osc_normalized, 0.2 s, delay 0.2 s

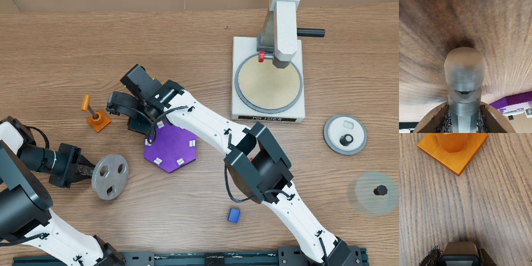R 372 206 33, 10 48 -87, 98 -20 1, 25. L 234 313 34, -4 -65 -76, 95 -27 18, 18. Camera 26 45 903, 33 -1 -94, -3 -100 1

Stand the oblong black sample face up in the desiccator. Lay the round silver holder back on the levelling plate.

[-0.030, -0.203, 0.098, 0.014, 0.004, -0.252, 1.00, 0.000, 0.000, 0.000, 0.001, 0.006, 0.001, 1.00]
